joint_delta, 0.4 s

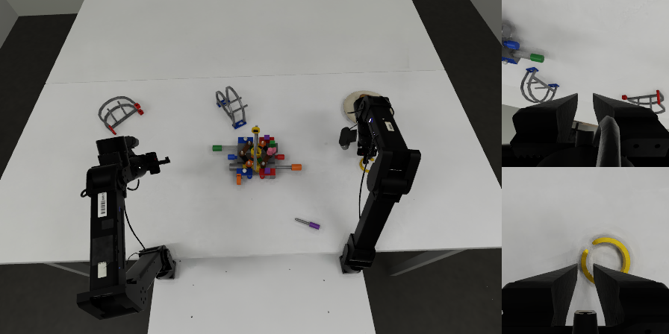R joints -9 116 98 -78 21 -76, 352 -409 27, -13 -32 -94, -94 34 1, 18. L joints 12 60 65 -57 14 -1, 271 305 173, 64 -14 -76, -2 98 -20, 20. Camera -170 9 908, 49 0 -87, -3 -100 -2

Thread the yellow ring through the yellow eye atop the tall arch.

R489494463545501485499 L500500500500500500501
